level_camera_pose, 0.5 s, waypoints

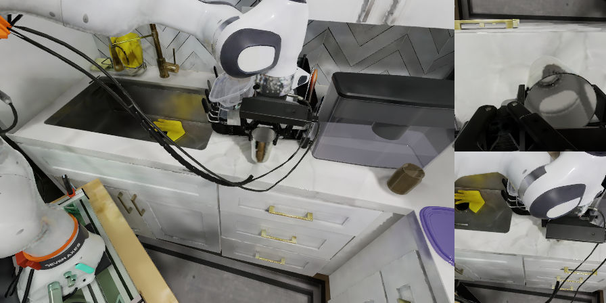R 103 436 450, -1 100 -1, -97 -1 24, 68. Camera 782, 0 73 68, 100 0 0
R526609362499600499403499524068

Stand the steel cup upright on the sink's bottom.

R476609385500600501431499573027
